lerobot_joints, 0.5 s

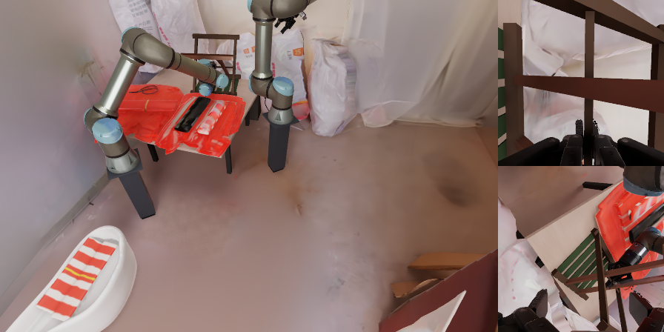R joints 29 -89 88 -55 -63 -86, 392 -627 777, 15 66 -74, -36 73 58, 87. L joints 16 -45 81 -36 46 -90, 527 -238 568, 87 -50 1, 0 1 100, 9. Camera -1121 272 1372, 63 -29 -72, -42 -91 -1
{"right_j1.pos": 29.2, "right_j2.pos": -89.5, "right_j3.pos": 87.7, "right_j4.pos": -55.1, "right_j5.pos": -63.3, "right_j6.pos": -86.2, "right_grip.pos": 100, "left_j1.pos": 15.6, "left_j2.pos": -45.3, "left_j3.pos": 81.5, "left_j4.pos": -36.2, "left_j5.pos": 45.7, "left_j6.pos": -89.6, "left_grip.pos": 10}

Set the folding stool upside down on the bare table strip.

{"right_j1.pos": 29.2, "right_j2.pos": -89.5, "right_j3.pos": 87.7, "right_j4.pos": -55.1, "right_j5.pos": -63.3, "right_j6.pos": -86.2, "right_grip.pos": 100, "left_j1.pos": 17.8, "left_j2.pos": -44.8, "left_j3.pos": 80.0, "left_j4.pos": -35.4, "left_j5.pos": 53.6, "left_j6.pos": -89.5, "left_grip.pos": 0}
